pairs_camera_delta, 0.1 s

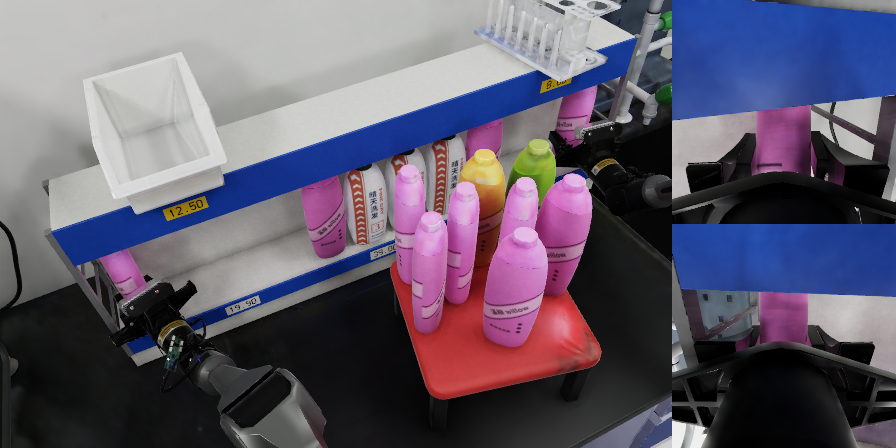R 501 -193 1195, -22 -66 72, -97 24 -8, 43. L -364 123 1002, -68 -46 57, -73 53 -43, 43. Camera 905, -10 -70 -71

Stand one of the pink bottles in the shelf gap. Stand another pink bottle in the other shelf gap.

R: position x=-2 y=+2 z=+2 rotation rx=-1.3 ry=-0.1 rz=-0.3 grip=+15 | L: position x=+2 y=+3 z=+3 rotation rx=-1.0 ry=+0.8 rz=-0.7 grip=+15
